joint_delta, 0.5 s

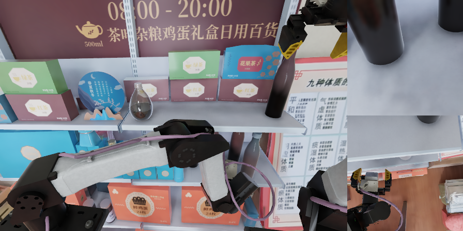R joints -14 77 96 -82 -6 -12, 279 -299 258, 46 -1 -89, -1 -100 0, 94. L joints -65 175 97 34 -56 -31, 342 -161 -237, 93 -2 -38, -6 -99 -11, 94. Camera -152 -37 311, 87 13 -47, 13 -99 -3

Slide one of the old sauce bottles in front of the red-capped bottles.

L485460402735645658501
